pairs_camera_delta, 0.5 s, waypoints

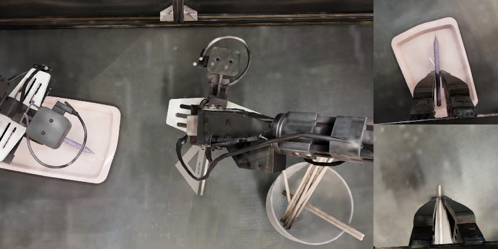R 52 -10 724, 8 -7 99, 98 18 -6, 3. L -234 18 692, 30 39 87, -42 87 -24, 8. Camera 703, 0 -29 -96

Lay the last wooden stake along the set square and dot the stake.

R: position x=+1 y=+1 z=+2 grip=-3 | L: position x=-6 y=+4 z=+16 rotation rx=-2.7 ry=+0.2 rz=-1.7 grip=-8
